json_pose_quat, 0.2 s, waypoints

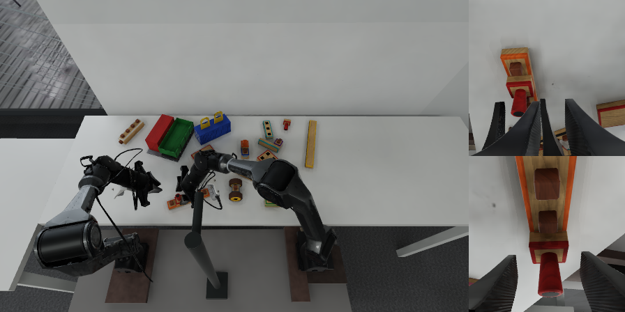R 193 151 53, -18 48 -86, -94 -35 0, 51. L 205 231 101, 18 -45 -88, 94 34 2, 18. Camera -175 -37 889, 54 0 -84, 0 -100 0
{"right": {"position": [0.193, 0.151, 0.053], "rotation": [0.152, -0.792, 0.550, 0.217], "gripper": 0.051}, "left": {"position": [0.205, 0.231, 0.101], "rotation": [0.207, 0.560, 0.791, -0.135], "gripper": 0.018}}

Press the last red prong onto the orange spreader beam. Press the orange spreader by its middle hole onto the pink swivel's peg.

{"right": {"position": [0.210, 0.127, 0.081], "rotation": [0.155, -0.800, 0.543, 0.204]}, "left": {"position": [0.206, 0.230, 0.101], "rotation": [0.208, 0.577, 0.779, -0.132]}}
